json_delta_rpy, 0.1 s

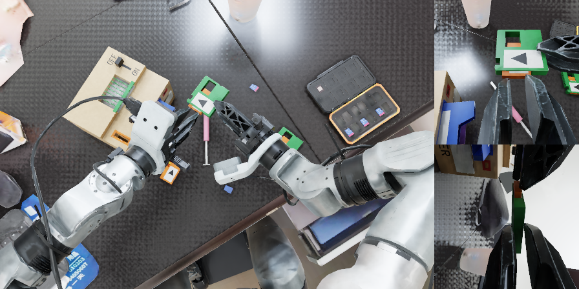R 316 -110 129, 90 42 -11, 6 12 99, 8. L 319 -59 127, 46 -79 -40, -84 -54 10, 11. Camera 142 -47 720, 19 -6 -98, -35 -94 -1

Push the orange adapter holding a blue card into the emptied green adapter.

{"right": {"grip": 0.00}, "left": {"position": {"x": 1.5, "y": -1.9, "z": 0.8}, "grip": 0.12}}
